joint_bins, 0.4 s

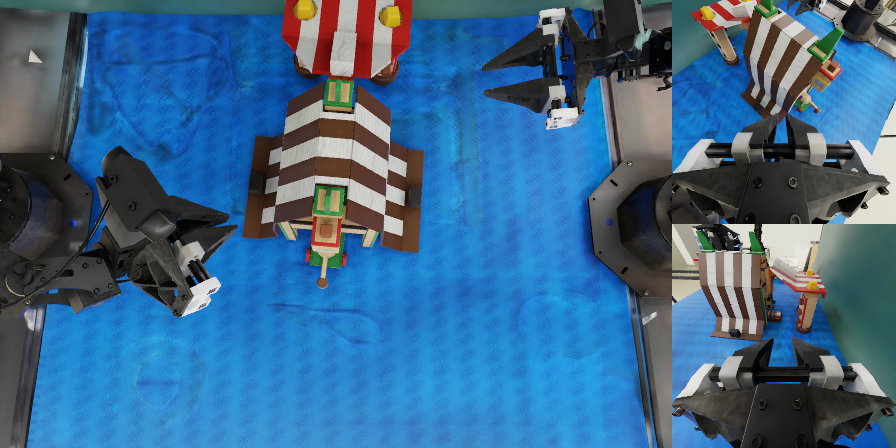R joints -73 8 62 -82 -71 20, 190 -210 96, -3 97 -26, 100 3 3, 30. L joints -30 -17 48 58 51 -106, -31 141 151, 40 -62 -67, -79 -61 9, 8. Camera -138 9 678, 20 0 -98, 1 -100 0

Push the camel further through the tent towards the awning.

128 129 129 129 128 127 123 104 185 86 125 171 94 31
